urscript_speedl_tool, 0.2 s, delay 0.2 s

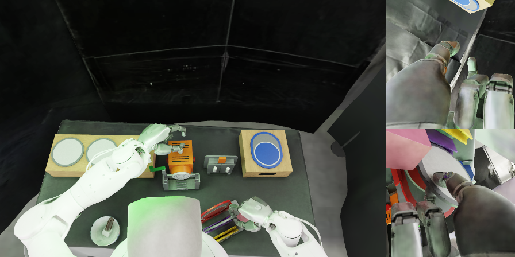R 173 1089 206, -47 88 0, 32 18 -93, 3, tips -41 -89 192, -41 -99 192, -26 -78 97, -6 -80 91, 13 -87 80. L -19 921 451, 77 63 14, 5 -27 96, 26, tips -45 79 194, -44 113 194, -25 78 97, -4 81 92, 15 85 82. Camera 1220, 2 88 48, 100 -2 0

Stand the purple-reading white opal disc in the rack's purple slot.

speedl(in_tool([0.008, 0.003, 0.015, 0.00, 0.00, 0.00]), a=5) # right
rq_move(255) # right
set_thumb([0.000, 0.000, 0.000]) # right
set_index([0.000, 0.000, 0.000]) # right
set_middle([0.000, 0.000, 0.000]) # right
set_ring([0.000, 0.000, 0.000]) # right
set_little([0.000, 0.000, 0.000]) # right
speedl(in_tool([0.000, 0.000, 0.000, 0.00, 0.00, 0.00]), a=5) # left
rq_move(179) # left
set_thumb([0.000, 0.000, 0.000]) # left
set_index([0.000, 0.000, 0.000]) # left
set_middle([0.000, 0.000, 0.000]) # left
set_ring([0.000, 0.000, 0.000]) # left
set_little([0.000, 0.000, 0.000]) # left
